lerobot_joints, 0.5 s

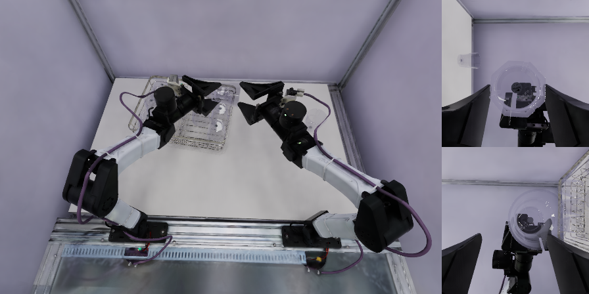R joints 30 75 50 26 -1 90, 365 -47 332, 85 52 2, 2 1 -100, 89. L joints -22 87 56 30 20 -89, 401 41 300, 74 -67 -3, 2 -2 100, 67. Camera -150 14 889, 50 1 -87, 3 -100 1
{"right_j1.pos": 29.7, "right_j2.pos": 75.3, "right_j3.pos": 50.3, "right_j4.pos": 26.0, "right_j5.pos": -1.4, "right_j6.pos": 89.7, "right_grip.pos": 99, "left_j1.pos": -22.4, "left_j2.pos": 87.4, "left_j3.pos": 55.9, "left_j4.pos": 29.8, "left_j5.pos": 19.5, "left_j6.pos": -88.9, "left_grip.pos": 75}

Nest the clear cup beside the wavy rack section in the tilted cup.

{"right_j1.pos": 29.7, "right_j2.pos": 78.5, "right_j3.pos": 44.7, "right_j4.pos": 34.8, "right_j5.pos": -0.3, "right_j6.pos": 89.7, "right_grip.pos": 100, "left_j1.pos": -22.3, "left_j2.pos": 87.5, "left_j3.pos": 56.1, "left_j4.pos": 29.9, "left_j5.pos": 19.6, "left_j6.pos": -88.8, "left_grip.pos": 56}
